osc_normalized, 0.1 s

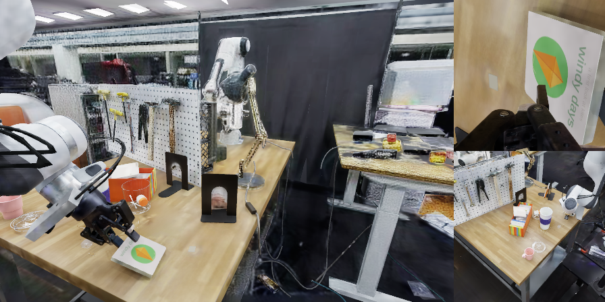R 416 -52 53, 31 -55 -77, -33 70 -63, 43. Camera 120 -478 438, 84 45 -30, 47 -88 3

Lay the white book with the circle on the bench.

[-0.010, 0.017, -0.010, 0.000, 0.000, 0.000, 0.03]
